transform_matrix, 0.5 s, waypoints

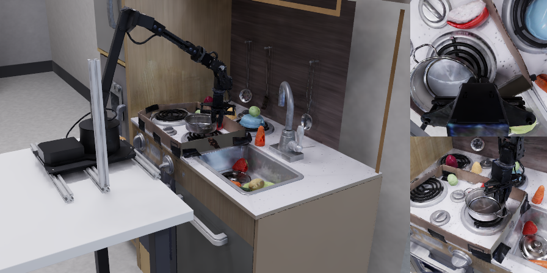R 327 -55 62, -4 0 -100, 81 -59 -4, 6. Camera -386 -1137 558, 49 78 -39, 85 -53 0
matrix: 0.587 0.808 -0.045 0.327 0.809 -0.587 0.004 -0.055 -0.023 -0.039 -0.999 0.062; gripper: 0.006

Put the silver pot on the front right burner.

matrix: 0.589 0.808 -0.031 0.331 0.808 -0.589 0.017 -0.055 -0.004 -0.035 -0.999 0.043; gripper: 0.000
